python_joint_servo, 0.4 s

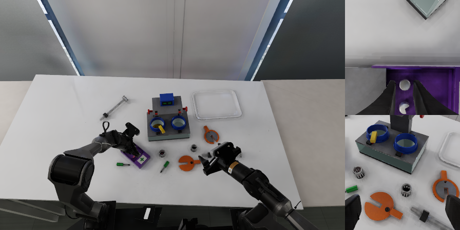R joints 38 48 -26 -1 18 1, 221 -141 196, 67 46 -58, 57 -82 1, 93. L joints -10 96 -41 -29 24 50, 302 211 37, 28 -21 -94, -61 -79 -1, 22. Camera -107 9 960, 55 1 -84, 4 -100 1
right.servo_j([0.668, 0.841, -0.448, -0.013, 0.310, 0.017])
right.gripper.move(0.093)
left.servo_j([-0.180, 1.673, -0.711, -0.510, 0.427, 0.871])
left.gripper.move(0.022)

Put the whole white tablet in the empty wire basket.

right.gripper.move(0.094)
left.servo_j([-0.191, 1.714, -0.710, -0.558, 0.390, 0.919])
